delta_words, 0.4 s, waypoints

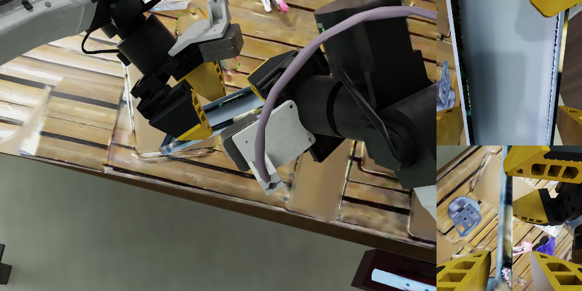R 137 581 215, -37 86 35, -59 -51 63, 33. L 77 642 219, 71 40 -58, -28 -60 -75, 76. Camera 846, 13 96 26, 99 -13 0

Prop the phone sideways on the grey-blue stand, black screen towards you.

R right 2 down 5 near 1 tipnear 1 tipright 1 close 1 L tipaway 0 close 42
